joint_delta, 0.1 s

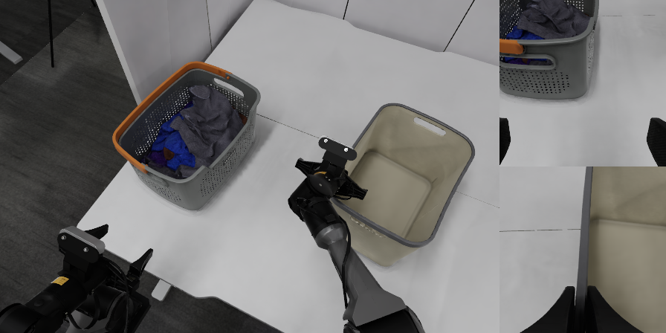R joints 45 126 -108 -53 55 73, 486 -22 200, 75 -12 -65, -11 -99 6, 7. L joints 6 -1 -28 -6 65 5, 107 299 255, 86 0 -51, -2 -100 -3, 100. Camera 5 -28 942, 46 23 -86, 45 -89 0

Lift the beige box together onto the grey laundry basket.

R500500500500500500493 L498506497498497502496
